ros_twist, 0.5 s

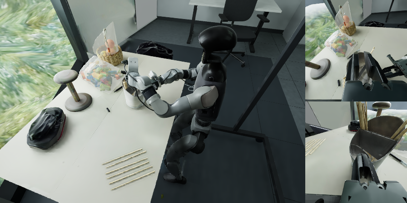R 346 1 118, 76 61 -23, 62 -78 0, 0. L 409 -2 236, 48 -79 -37, -88 -44 -19, 13. Camera 77 655 757, 21 -66 -72, -95 -30 0

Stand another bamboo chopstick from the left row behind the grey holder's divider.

right_twist: {linear: {x: 0.000, y: 0.000, z: 0.000}, angular: {x: 0.00, y: 0.00, z: 0.00}}
right_gripper: {position: 0.000}
left_twist: {linear: {x: -0.086, y: 0.205, z: -0.044}, angular: {x: 0.97, y: -0.25, z: -0.36}}
left_gripper: {position: 0.014}
